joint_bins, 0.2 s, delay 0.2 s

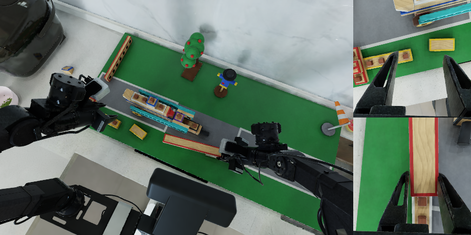R joints 26 104 -62 16 25 -67, 299 -103 86, -3 58 -81, 100 6 1, 32. L joints -13 65 -50 25 2 7, 277 279 202, 50 -15 -85, -31 -95 -1, 49. Camera 179 19 740, 27 10 -96, 35 -94 0

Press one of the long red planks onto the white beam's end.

129 128 129 127 127 129 0 128 128 128 128 128 128 124
